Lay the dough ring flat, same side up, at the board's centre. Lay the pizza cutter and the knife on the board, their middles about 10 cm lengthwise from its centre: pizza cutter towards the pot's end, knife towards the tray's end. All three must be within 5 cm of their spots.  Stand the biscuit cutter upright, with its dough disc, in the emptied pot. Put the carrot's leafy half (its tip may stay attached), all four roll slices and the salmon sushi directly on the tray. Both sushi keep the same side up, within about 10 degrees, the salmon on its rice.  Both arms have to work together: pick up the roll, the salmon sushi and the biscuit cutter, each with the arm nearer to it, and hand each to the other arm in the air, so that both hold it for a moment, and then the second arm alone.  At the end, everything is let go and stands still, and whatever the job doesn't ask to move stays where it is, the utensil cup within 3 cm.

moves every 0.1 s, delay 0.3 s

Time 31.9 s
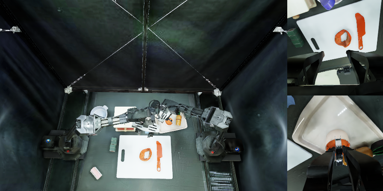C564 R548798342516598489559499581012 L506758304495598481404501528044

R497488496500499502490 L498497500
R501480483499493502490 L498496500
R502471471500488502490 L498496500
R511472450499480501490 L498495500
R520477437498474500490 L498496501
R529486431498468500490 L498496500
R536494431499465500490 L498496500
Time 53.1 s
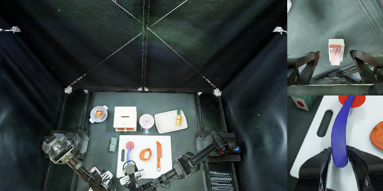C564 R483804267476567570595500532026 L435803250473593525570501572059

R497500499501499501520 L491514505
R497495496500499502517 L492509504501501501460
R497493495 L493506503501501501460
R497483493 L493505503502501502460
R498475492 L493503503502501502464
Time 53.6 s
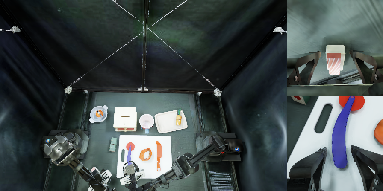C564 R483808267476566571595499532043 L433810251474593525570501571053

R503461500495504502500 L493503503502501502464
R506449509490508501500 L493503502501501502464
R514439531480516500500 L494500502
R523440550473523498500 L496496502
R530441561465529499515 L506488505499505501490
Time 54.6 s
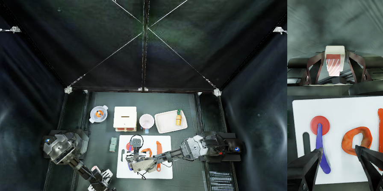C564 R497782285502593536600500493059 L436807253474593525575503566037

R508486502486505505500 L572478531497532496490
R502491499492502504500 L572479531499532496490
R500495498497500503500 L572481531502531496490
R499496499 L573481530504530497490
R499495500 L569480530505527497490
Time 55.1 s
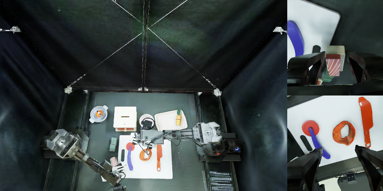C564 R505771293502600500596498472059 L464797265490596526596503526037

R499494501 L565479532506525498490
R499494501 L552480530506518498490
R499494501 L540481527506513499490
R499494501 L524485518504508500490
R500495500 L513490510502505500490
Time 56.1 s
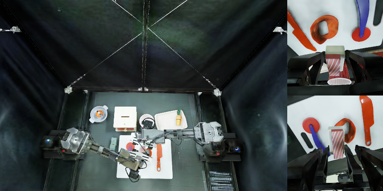C564 R505770292499600498596500472059 L502784284510593535596500473037

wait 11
R500503500
R501507500500500499500
R502516501
R502525501500501498500
R500530501
R500532501
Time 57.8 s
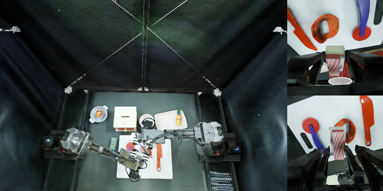C564 R505772292500600498596500472059 L503783284511593535596500472037

R499530502
R499527501
R499520501
R500516500
R500512501500500499460
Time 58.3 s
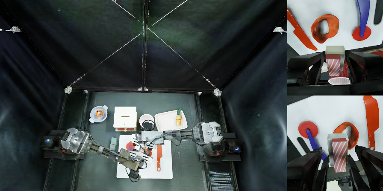C564 R505781292499600498596500472059 L503783284510593535596500472037

R501511501500500499460
R500509501500500499460
R501508501500501498464
R501508501500501498464
R500507501500501498464
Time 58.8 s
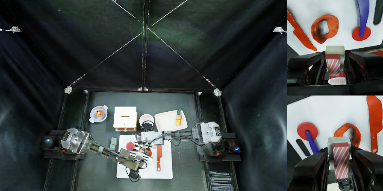C564 R504784292499600498596501472037 L502783284510593535596500472037

R501508501
R500507501
R500508501 L500499501500500500524
R500508501 L500500501501500500524
R500507501 L499500501500500500520
R500506501 L500501500
R500504501 L499501499
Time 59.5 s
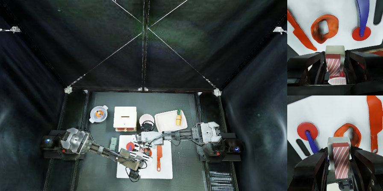C564 R504784292499600498596500472037 L503783285510593535596500472055

hold
L498500499
R499499502 L499498497
R500500503 L499496496
R501499508 L499490489499500499500
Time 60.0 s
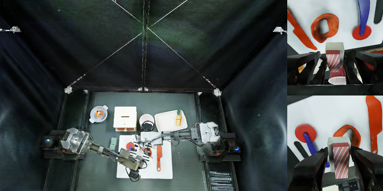C564 R505786292501600498596499472037 L503783285511593536596500472059

R503499512 L498483485
R512499521500503500490 L489478477
R521497529500506500490 L480475471499500500500
R537494533501514500490 L464482473499497500500
R549494534501520500490 L452491478499494501500
R561499534500528501490 L437509493499492502500
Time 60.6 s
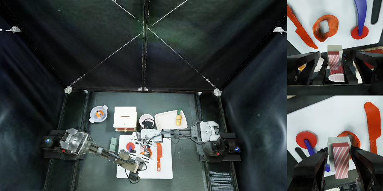C564 R507787298502600498595497469037 L501779281510593536596500473059

R568503534500534501490 L429521505500491502500
R568509539501541501490 L427529517500491502500
R564514543501544501490 L428534524500492502500
R552520545501541501490 L437537526500493501500
R543526545500538501490 L445539526500494501500
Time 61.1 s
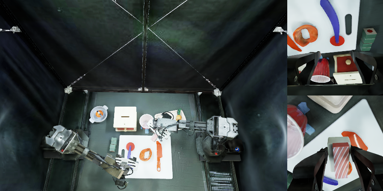C564 R530786313501600498575497434037 L479779278506593537599500483059

R528526536501528501490 L459535520500496501500
R519525526501519501490 L471531515
R509520513500509500490 L483521509
R505517506500504500490 L490514505499499501500
R503511501 L494508503
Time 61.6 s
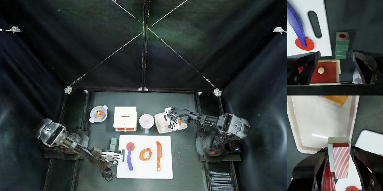C564 R548794333498600500526500403037 L457792287504593537600499492059

R503508499 L494506503
R503506498 L493505503
R504506498 L493505502
R503506498 L494505502
R505506498 L494505502
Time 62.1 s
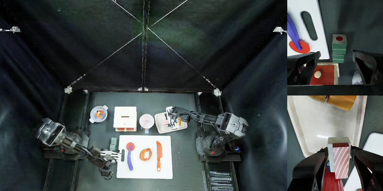C564 R549798336496600501520502402037 L456796289505593536600498492059

R504506498 L493505502
R504506497 L493505502
R504506497 L494505503
R504506498 L493505502
R504506498 L493505502
R504506497 L493506503
R504505498 L493505502
R504506498 L493505502
R503505498 L493505502
R504505498 L493505502
R503505497 L493505502
R504505498 L493505502
R503505498 L493505502
R504505498 L495504502
R504505498 L497503501
R504506498 L497503501
R503505498 L498502501
R504505498 L498503501
R504505498 L498503501
R504508497499500498504 L497505503
R505511495498499497500 L495508505501499502500
R505520494498499497500 L494515509502500503500
R505525493498499497500 L493520512502500504500
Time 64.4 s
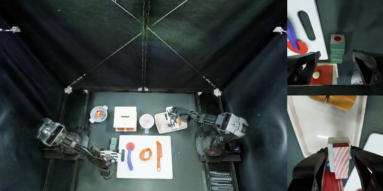C564 R549798336496600501520502402037 L454796289504593536600499492059

R504528494498499497500 L494526513502500503500
R504528494 L495529513501501503500
R502523495 L496528511
R502519495500499499500 L497525510
R502513495500499500515 L498518506500500501500
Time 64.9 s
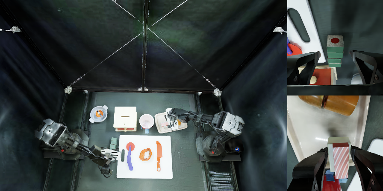C564 R550805335498600499520500402037 L453803292503593537600501491059

R502509495499499499515 L497514505
R502505496499499499510 L497509503500501501494
R502502495 L496507503501500501494
R501493496500499499500 L497505502501500501487
R498483496500498501500 L496505503501500502487
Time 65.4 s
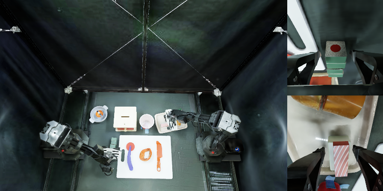C564 R549809335497600500520501402050 L454810295503593537600500490058

R491467490501494501500 L496504502501500502487
R485455485501491502500 L496504502501499502487
R478448470501484501500 L496504501500500502487
R474446461500479500500 L496504502500499502487
R467448455500474500509 L497502501500500501494
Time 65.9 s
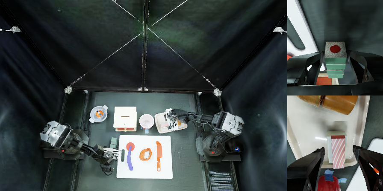C564 R548800333497600500523501403051 L454810295504593537599500490037

R461450454500471500509 L497501501500500501494
R451454457501470500506 L501494501500501501494
R445459461501470500500 L506487500500501501504
R441469467501472499500 L520476498499504500500
R440474472501474499500 L534469496498507499500
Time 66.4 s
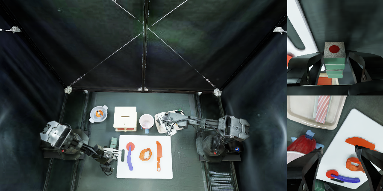C564 R535780318496600499553501415059 L454810295504593537599500489036

R449485478501479499500 L550465496498512499500
R459494481501484499500 L562464496498516499500
R474502487500490499500 L570466496499518499500
R484505492500493499500 L573470495500519499500
R492504495500496500500 L568473496500517498500
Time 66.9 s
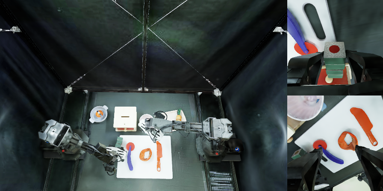C564 R512768306498600498580501441059 L466799294508593535597501476036

R495501496 L562475498500514498500
R497499496 L547479502500508499500
R497498495 L534483505500505499500
R497499495 L519488503
R497499495 L509493502
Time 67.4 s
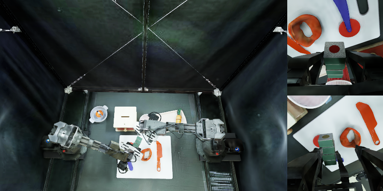C564 R507770304499600498584500446059 L496786293518593531587500450036

R497499496 L505497500
R497499496 L504497499
R497499495 L504497500
R498499496 L503498500
R497499496 L503498500
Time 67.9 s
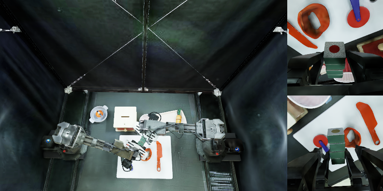C564 R507770304499600498584500446059 L500783294519593531586499449036

R498499496 L503498499
R498498496 L504498500
R498499495 L503499500
R498499496 L503498499
R498500496 L503498500
R498499497 L503498499
R498500497 L503498500
R498499498 L503498500
L502499500
L503499500
R499501498 L503499500
R499501498
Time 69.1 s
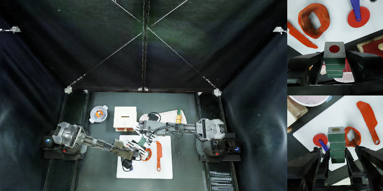C564 R506769303498600498585500447059 L501783294519593531586499449036

hold
hold
hold
hold
hold
hold
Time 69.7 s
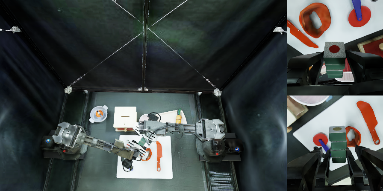C564 R506769303498600498585500447059 L501783294520593531586499449036

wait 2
R501503500
R502506500500499498500
R503515499500499497500
R504522497500498497500
R505528498500499497500
R504530498
R504528499
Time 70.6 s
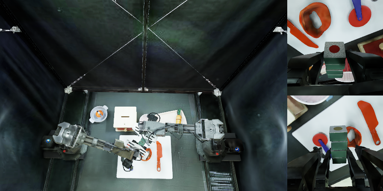C564 R506771303499600498585500448059 L501783294520593531586499449036

R502524499
R502517500
R503512500500499499500
R504509501500500499494
R504507501500500499494
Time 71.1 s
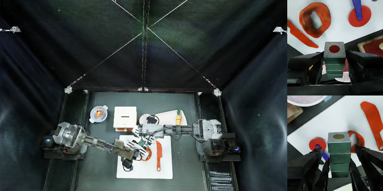C564 R506782302500600497586499448059 L501783294520593531586499449036

R504504501500500499487
R504504500500500499487
R504504501500500499487
R504503501500500499487
R504503501500500498487
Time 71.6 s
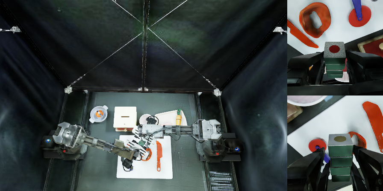C564 R505783302499600498586500449047 L501783294520593531586499449036

R503501501500501499487
R504503501500501499494
R503502501500501499494
R504502501500500499494
R503502501500501499504
